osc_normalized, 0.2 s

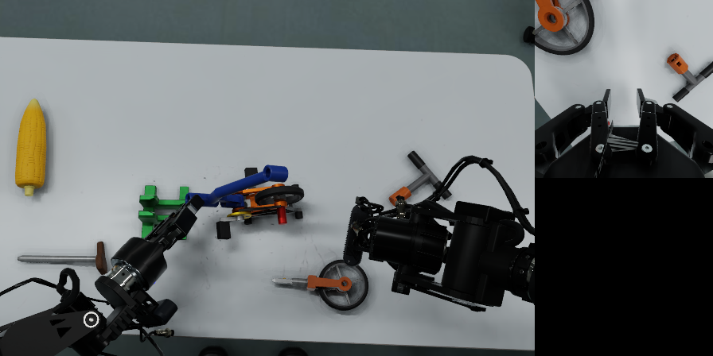R 335 -258 78, 15 -20 -97, 96 -20 19, 37. L 406 101 97, 78 -51 -36, -3 54 -84, 23. Camera 158 -27 1044, 30 0 -95, 1 -100 0

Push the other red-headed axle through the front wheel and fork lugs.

[-0.079, -0.161, -0.042, -0.200, 0.104, -0.011, 0.28, 0.000, 0.000, 0.000, 0.000, 0.000, 0.000, 0.82]
